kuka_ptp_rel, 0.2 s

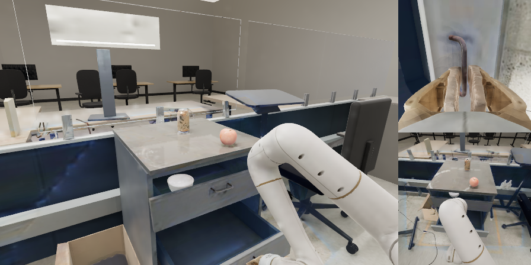R joints 37 51 52 145 -97 90 -91, 461 43 -402, 77 -10 -63, -62 9 -78, 7. Camera 51 634 350, 75 -60 -28, -62 -78 1

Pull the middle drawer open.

PTP_REL {A1 0.92, A2 0.18, A3 0.62, A4 0.82, A5 1.16, A6 0.57, A7 1.61}
GRIP(0.0)
